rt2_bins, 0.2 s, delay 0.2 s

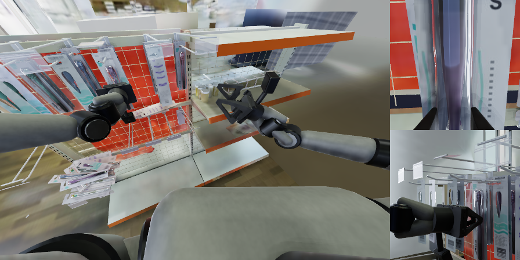R 378 -16 1071, 15 90 41, 99 -17 0, 89. L 499 357 1031, 90 43 -10, -43 90 1, 19. Base. Camera 64 61 1244, 69 0 -72, -1 -100 0

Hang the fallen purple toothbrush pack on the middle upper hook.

0 128 128 128 128 128 128 3 136 130 129 126 126 128 216 128 128 128
